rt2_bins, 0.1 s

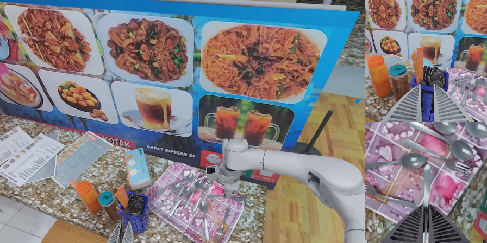R 510 -131 63, -1 -3 -100, 99 -11 -1, 6. L 336 271 199, 93 3 -37, 4 -100 1, 21. Camera 20 46 1029, 71 1 -70, -1 -100 -3

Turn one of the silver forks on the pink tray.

0 125 132 128 130 128 154 255 128 128 128 128 128 128 209
